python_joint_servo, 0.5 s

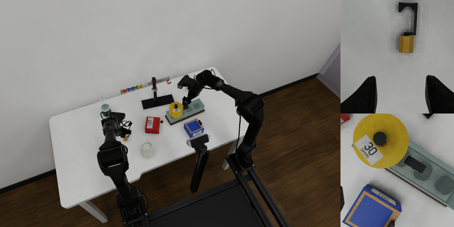R joints 21 96 -82 2 62 -16, 370 -171 213, 28 14 -95, 56 -83 4, 96. L joints -4 96 -62 -8 42 30, 361 245 121, 27 -12 -95, -52 -86 -4, 41. Camera -316 243 1181, 53 -23 -81, -40 -92 0
right.servo_j([0.368, 1.677, -1.434, 0.029, 1.074, -0.286])
right.gripper.move(0.096)
left.servo_j([-0.066, 1.672, -1.075, -0.132, 0.735, 0.526])
left.gripper.move(0.041)

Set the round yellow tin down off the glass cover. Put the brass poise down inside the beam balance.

right.servo_j([0.415, 1.890, -1.553, 0.044, 1.058, -0.340])
left.servo_j([-0.078, 1.829, -1.123, -0.166, 0.675, 0.587])
left.gripper.move(0.040)
